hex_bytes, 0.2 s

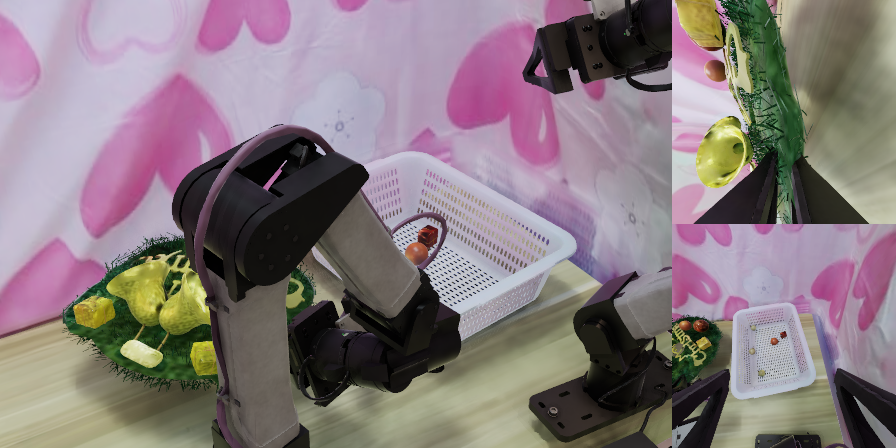R 252 363 852, -35 60 72, 90 0 44, 90. L -70 666 739, -69 40 60, 31 91 -26, 8. Camera 752, 0 56 83, 100 0 0

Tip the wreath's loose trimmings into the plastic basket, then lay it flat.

8008008008008008000007D99588707BC7C5855FFF
